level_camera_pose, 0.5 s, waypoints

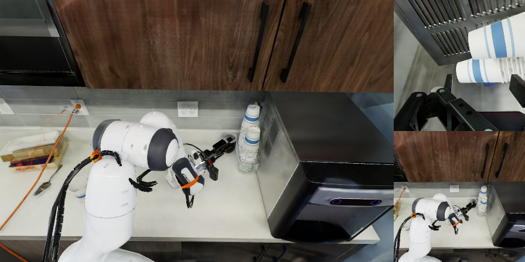R 175 742 720, 82 -25 52, 7 94 35, 73. Camera 1004, 1 68 73, 100 -2 0
R544685430582475552507594535073

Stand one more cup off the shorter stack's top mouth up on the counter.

R552685434585474546498586551073
